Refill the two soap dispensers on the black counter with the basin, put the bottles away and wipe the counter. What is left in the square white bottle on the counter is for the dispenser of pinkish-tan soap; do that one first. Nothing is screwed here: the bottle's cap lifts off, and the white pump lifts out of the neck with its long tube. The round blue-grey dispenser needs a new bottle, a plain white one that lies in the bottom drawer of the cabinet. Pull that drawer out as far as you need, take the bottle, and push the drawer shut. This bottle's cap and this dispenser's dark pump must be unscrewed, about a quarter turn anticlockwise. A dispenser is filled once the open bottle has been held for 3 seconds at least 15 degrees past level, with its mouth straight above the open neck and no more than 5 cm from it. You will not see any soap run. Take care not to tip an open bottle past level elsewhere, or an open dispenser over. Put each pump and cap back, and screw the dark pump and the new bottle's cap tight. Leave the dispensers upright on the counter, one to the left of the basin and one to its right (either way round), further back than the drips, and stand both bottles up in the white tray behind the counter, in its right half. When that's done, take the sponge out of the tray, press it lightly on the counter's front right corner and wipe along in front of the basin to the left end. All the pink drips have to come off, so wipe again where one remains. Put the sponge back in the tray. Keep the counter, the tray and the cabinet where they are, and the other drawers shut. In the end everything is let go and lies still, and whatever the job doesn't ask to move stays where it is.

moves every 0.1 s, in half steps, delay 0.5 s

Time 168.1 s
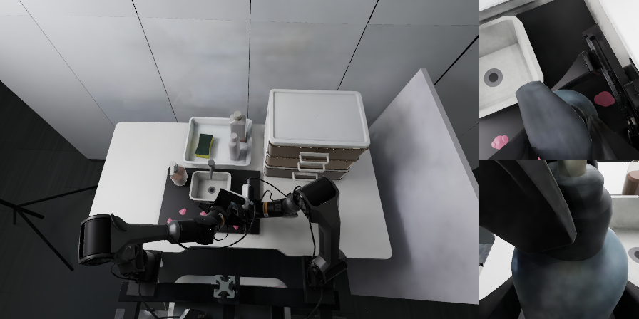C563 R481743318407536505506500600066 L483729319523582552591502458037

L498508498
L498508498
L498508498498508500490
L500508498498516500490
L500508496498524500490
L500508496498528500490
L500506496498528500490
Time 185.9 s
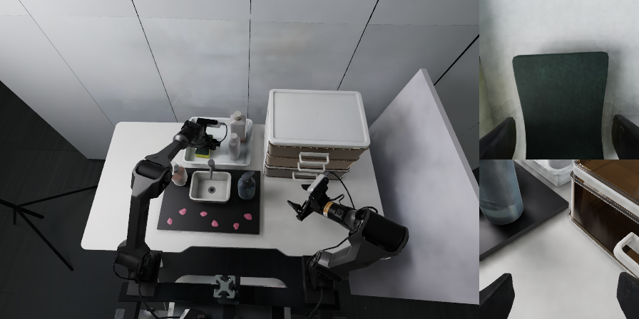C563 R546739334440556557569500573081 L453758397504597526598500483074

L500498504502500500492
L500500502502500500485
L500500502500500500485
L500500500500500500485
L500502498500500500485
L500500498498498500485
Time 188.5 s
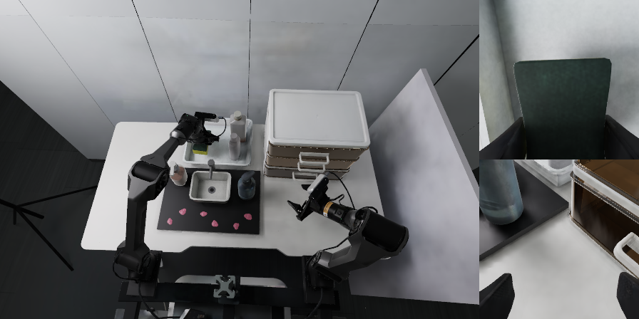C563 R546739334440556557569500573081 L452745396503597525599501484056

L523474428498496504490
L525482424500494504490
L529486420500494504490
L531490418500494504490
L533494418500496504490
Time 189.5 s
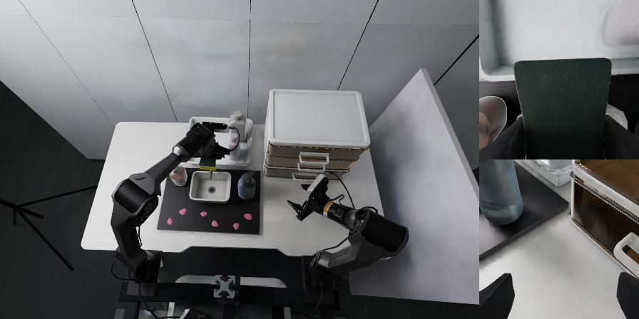C563 R546739334440556557569500573081 L464724365497597522599505490056

L525514424502496502490
L527516420
L523510446
L527512448
L531518444504498496490
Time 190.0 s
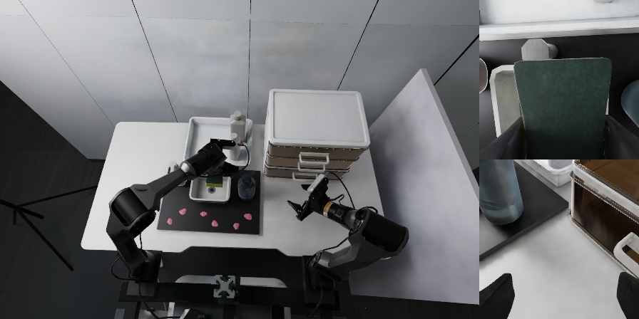C563 R546739334440556557569500573081 L471725349493597521599509492056

L536524432504498496490
L529516448504498496490
L533520452504498494490
L541526451506500494490
L543530449506500494490
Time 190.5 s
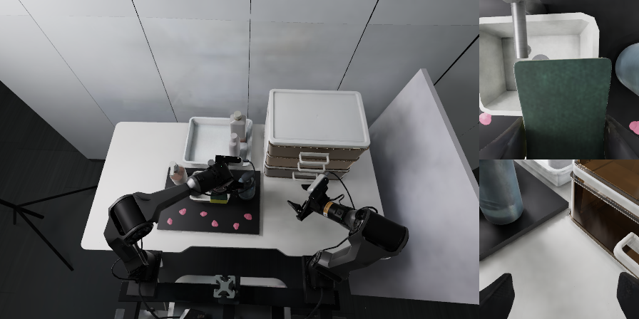C563 R546739334440556557569500573081 L474729335490597520599511494056

L553540453506502494490
L562546460503502492490
L560546470503502492490
L563542478503502490490
L563536486505502490490
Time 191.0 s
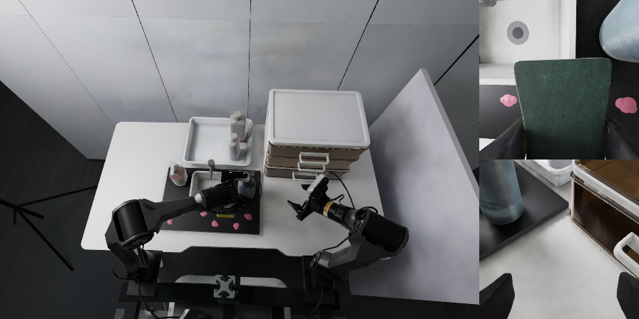C563 R546739334440556557569500573081 L481733323491597521599510496056

L559530490505504490490
L554524493505504490490
L544518495505502492490
L538514496503502492490
L532512496504502494490
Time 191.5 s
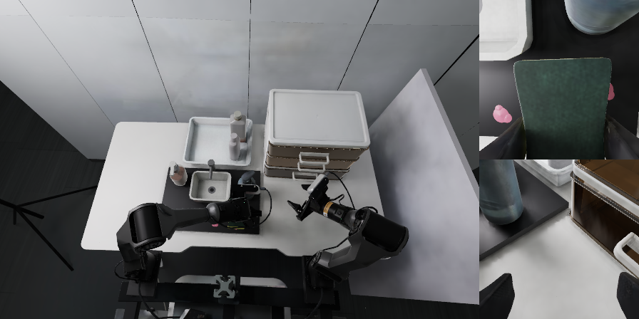C563 R546739334440556557569500573081 L490742315494597523600507495056

L530510498504504494490
L530510498504504494490
L528510498504502494490
L528508496504502494490
L526508496502502494490
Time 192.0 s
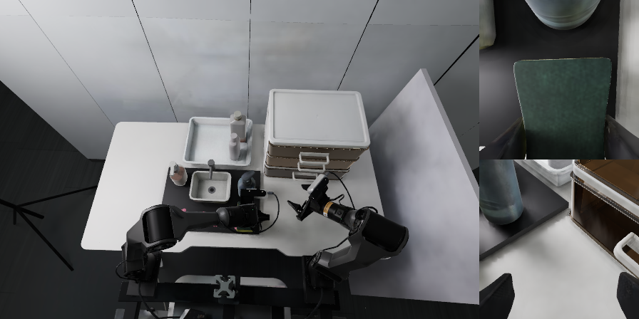C563 R546739334440556557569500573081 L497747314498597524600504495056

L522504497502502494490
L518500499
L514500499
L514498499
L512498499
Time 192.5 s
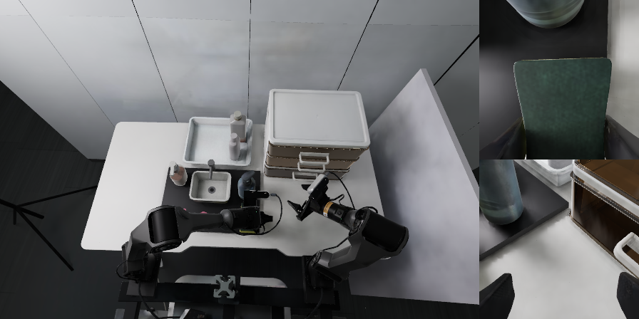C563 R546739334440556557569500573081 L501750314499597525600502494056

L512500499
L510500499
L508500499
hold
hold
hold
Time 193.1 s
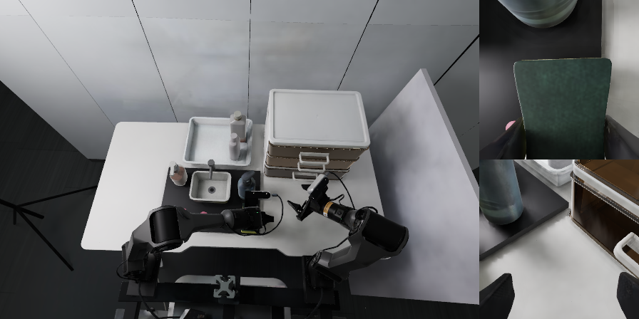C563 R546739334440556557569500573081 L502750314500597525600501494056

hold
L498510498
L496522498500500502490
L496532496
L490540497498500504490
L488540495496500506490
L488540495496498506490
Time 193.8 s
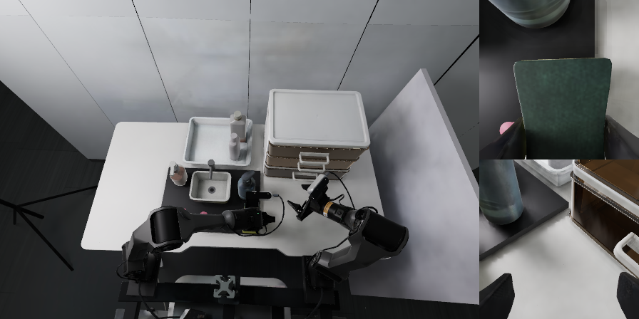C563 R546739334440556557569500573081 L503750313502597526600500493056

L488528497
L490516497
L468512498
L448512501
L430510502
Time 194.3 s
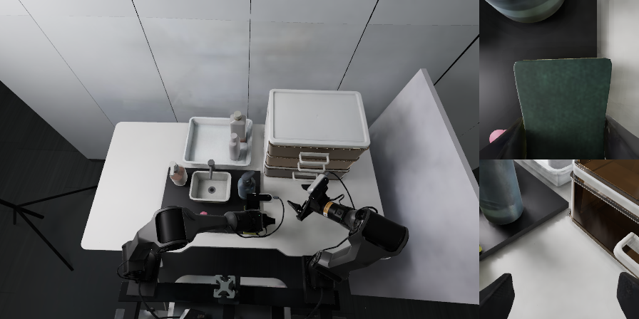C563 R546739334440556557569500573081 L503756313501597526600500493056

L418512503498498506490
L410512504499496508490
L408512506499496508490
L408512506497496508490
L406512506497496510490
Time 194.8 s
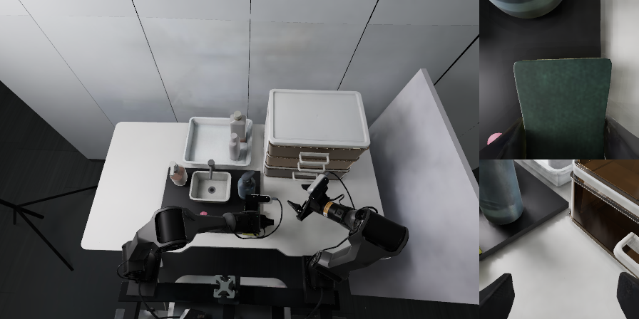C563 R546739334440556557569500573081 L502757313504596526600498492056

L408512504499496510490
L408512504499498510490
L410510504499498508490
L410510504499496508490
L408512502497496508490
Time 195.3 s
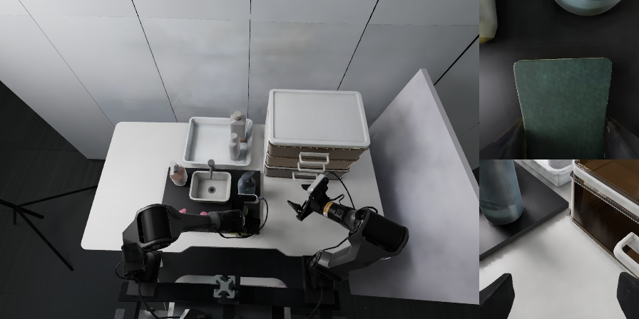C563 R546739334440556557569500573081 L490757314505596526600497492056

L410510502497496508490
L408510502499498508490
L408510502499498510490
L410510500499498508490
L410508500497498508490
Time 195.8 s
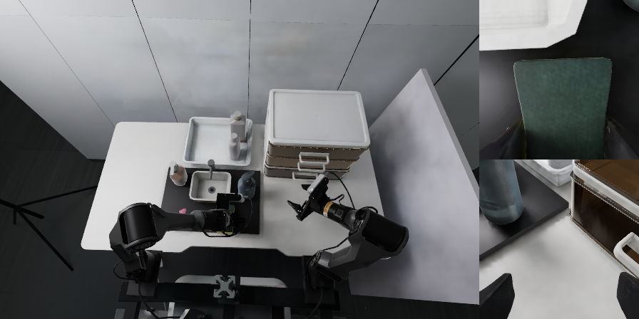C563 R546739334440556557569500573081 L477757315505596526600497492056

L410508500497500508490
L410510498497500508490
L412508498499500508490
L414508495499498508490
L414508495497498508490
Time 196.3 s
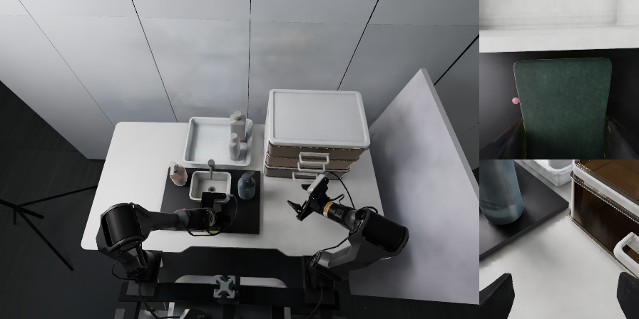C563 R546739334440556557569500573081 L464756316505596526600497493057

L414508495497500508490
L413508493497500508490
L415508491496500506490
L417508491496498506490
L417508489496500506490
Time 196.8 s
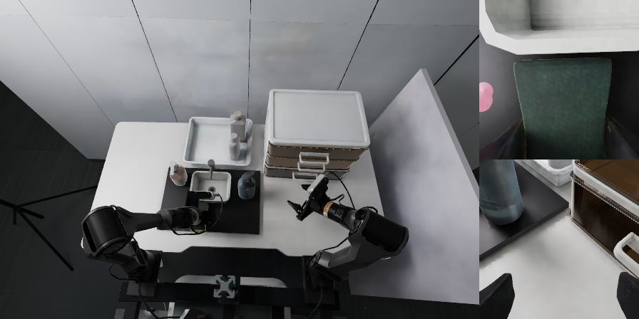C563 R546739334440556557569500573081 L451756317505596527600497493057

L419508487494498506490
L425510487494498504490
L443510486494498504490
L451508483494498504490
L455508483494498502490
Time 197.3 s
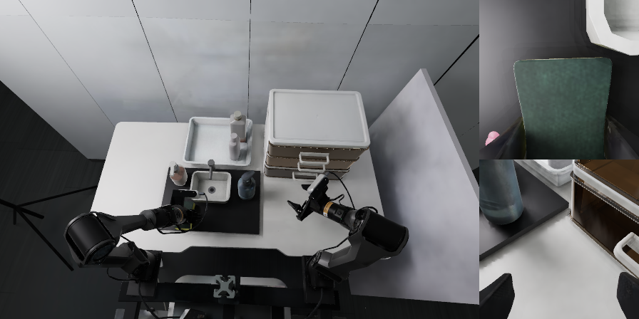C563 R546739334440556557569500573081 L437756319503596527600499493057

L457508483494498502490
L463508482494498502490
L471508482494498502490
L473506484494498500490
L475506484
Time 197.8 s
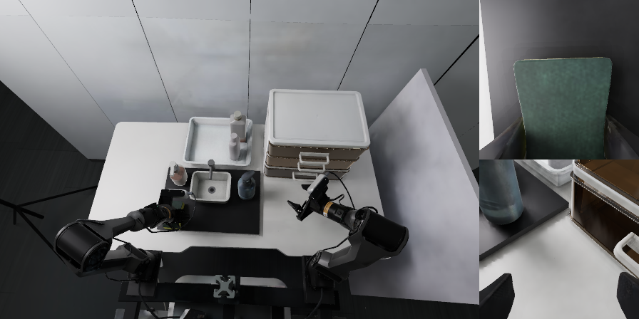C563 R546739334440556557569500573081 L427756319502596527600500492057

L475506484
L475506484
L481506483
L487506483
L493506484
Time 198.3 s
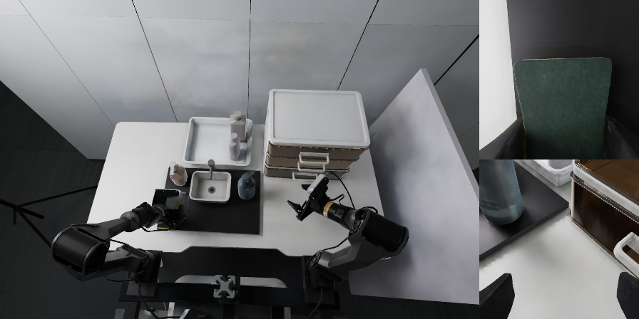C563 R546739334440556557569500573081 L421757319502597526600501492057

L493506484
L493506484
L493506484
L495506486
L495504488
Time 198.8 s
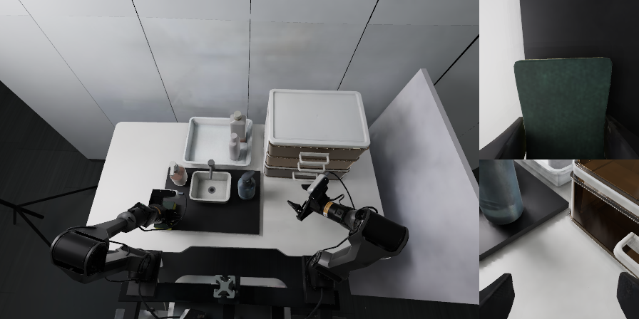C563 R546739334440556557569500573081 L419757319502597525600501491057

L497504490
L497504492
L498502494
L498502494
L498502496
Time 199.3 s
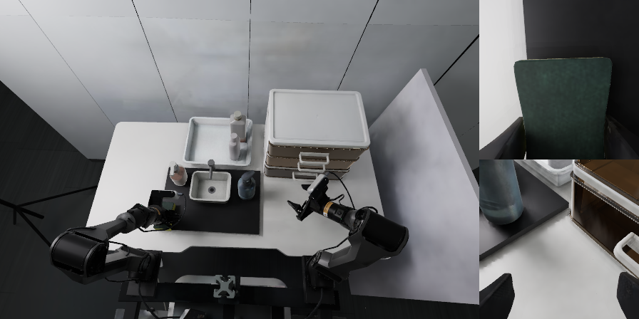C563 R546739334440556557569500573081 L419757318502597525600500492057

L498502496
hold
L500480498
L500458498
L497426512500498502490
L498402536506498502490
L496384570512496501490
L492378593514494503490
L489380607514494503490
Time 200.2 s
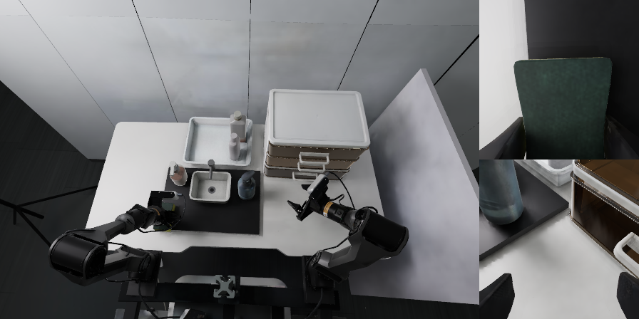C563 R546739334440556557569500573081 L418756316502597524600500493057

L487382613514494505490
L491392615512496505490
L495398617510496503490
L505414610508498501490
L512428601508500501490
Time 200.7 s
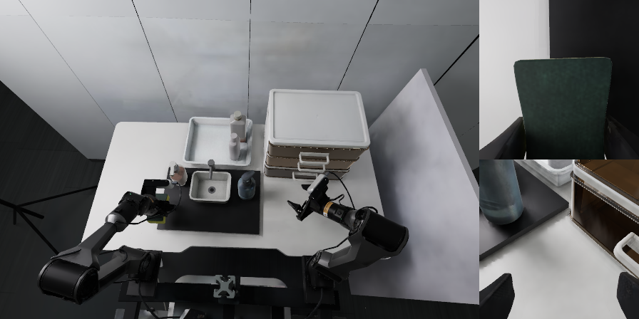C563 R546739334440556557569500573081 L416739323498597523600503496057

L518442589506502500490
L526450587506504500490
L536456588506506498490
L544458589506506496490
L552468589506506496490
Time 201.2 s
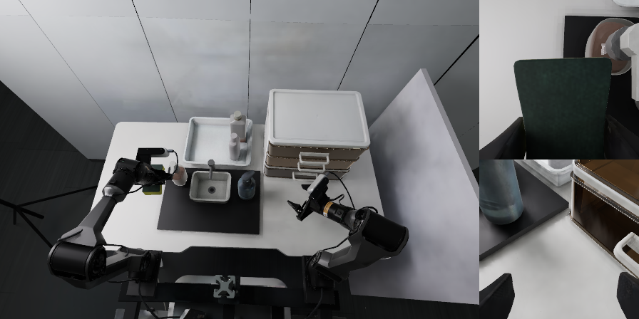C563 R546739334440556557569500573081 L415721344495596527600505501057

L556476589506508496490
L558482589506508496490
L542482563506506496490
L542494559506506496490
L546506563506506496490
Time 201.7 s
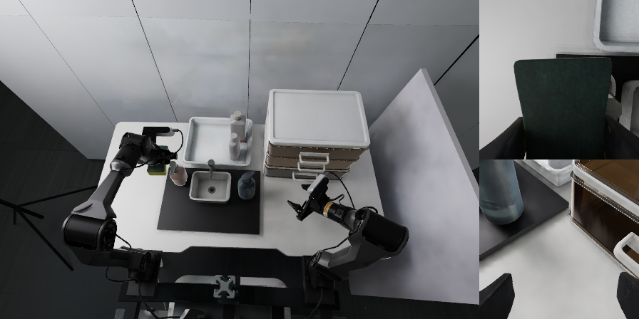C563 R546739334440556557569500573081 L420714360496596526600504499057

L555514573506508496490
L557526573506508496490
L556532569506508498490
L558536568508508497490
L546518557510506495490
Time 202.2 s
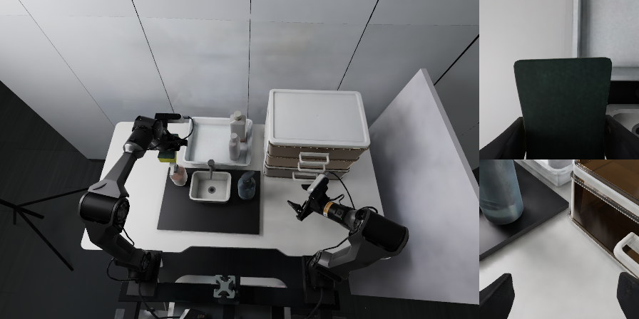C563 R546739334440556557569500573081 L428715372499597525600502496057

L546520557512506495490
L548526561514506495490
L554536567514508495490
L546524555512506495490
L543520551512506495490
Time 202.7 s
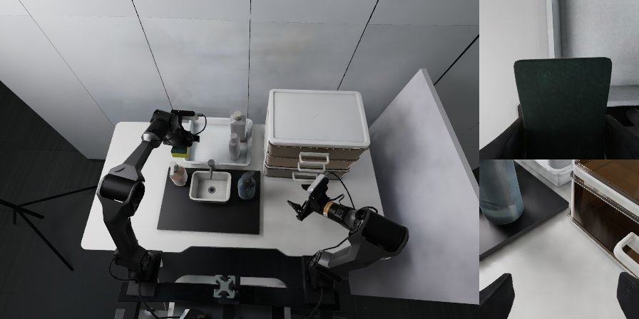C563 R546739334440556557569500573081 L437726382500598521600502491057

L541516551514506495490
L543516551514506495490
L541514547514504495490
L537508542512504495490
L533500540514504495490
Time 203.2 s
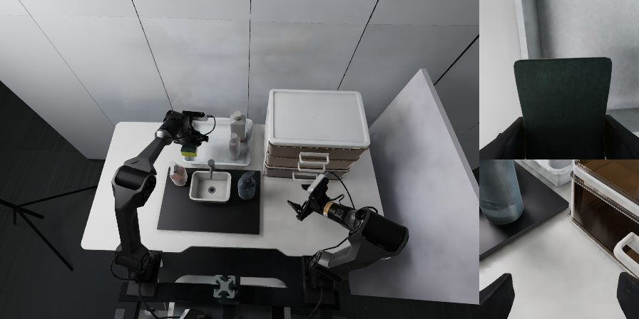C563 R546739334440556557569500573081 L443736388501598520599501487057

L528496538514504495490
L526492536514502495490
L526492534514502495490
L526490534514504495490
L526490534514504495490
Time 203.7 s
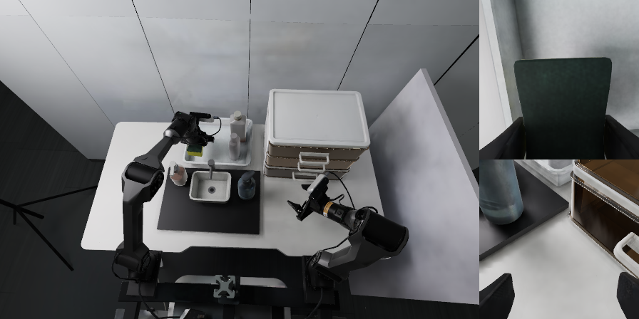C563 R546739334440556557569500573081 L448744392502598519599501485057

L526488532514502495490
L522484531512502495490
L520480527512502495490
L518478525512502495490
L515478523512502495490
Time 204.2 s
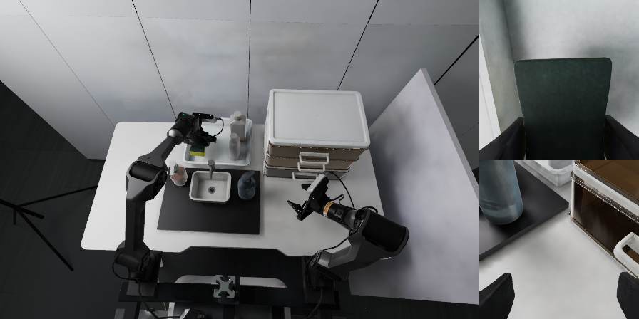C563 R546739334440556557569500573081 L450747394502598520599501484057

L515478523512502495490
L515480519510502495490
L511486513508502497490
L506492508
L502496504
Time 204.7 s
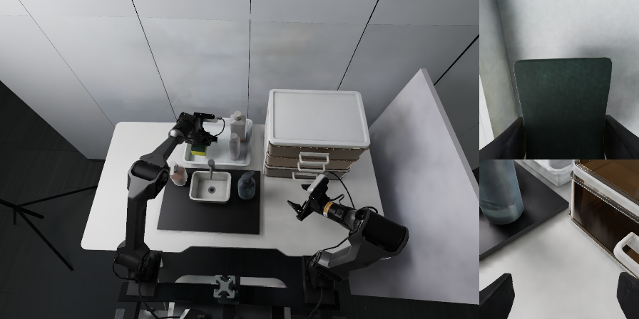C563 R546739334440556557569500573081 L451748396503598521599501484057

L500496502
hold
hold
hold
hold
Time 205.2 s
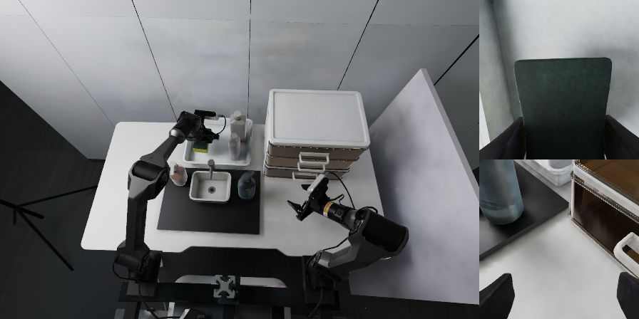C563 R546739334440556557569500573081 L453746398505597525599499483057

L498516500500498500490
L498536500498498498490
L498548500
L496558496
L494556492
L494548492
L494540494
L496536494
L494536494
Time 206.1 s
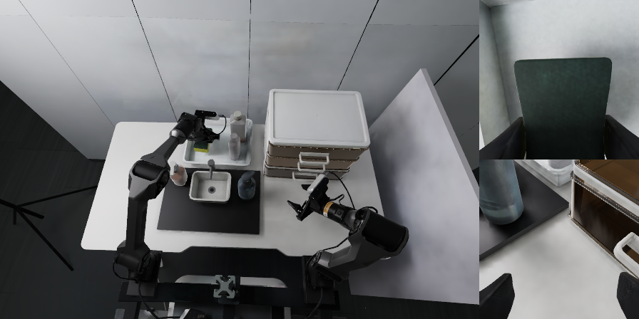C563 R546739334440556557569500573081 L453748399506596527598499483057

L494536492
L494536492
L494530492
L494524492
L494520492
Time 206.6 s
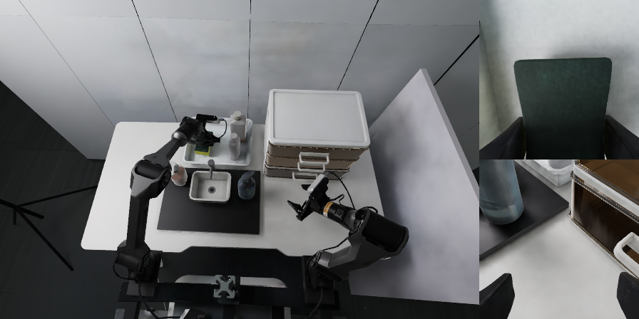C563 R546739334440556557569500573081 L453754399506596526598499482057

L494518492
L493518490
L491518491
L494516492
L496510496
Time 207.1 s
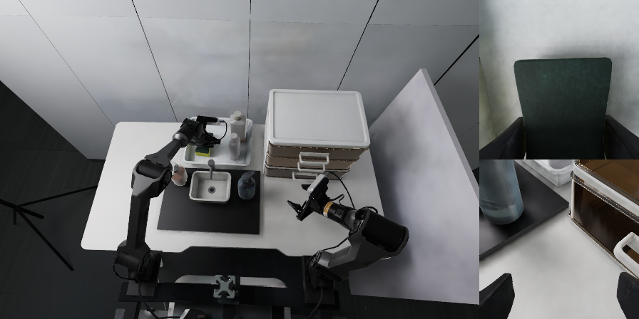C563 R546739334440556557569500573081 L454757399506596526598499482057

L498504498
hold
hold
L498502498498500500519
L498502498498500500519
L498502500500500500513
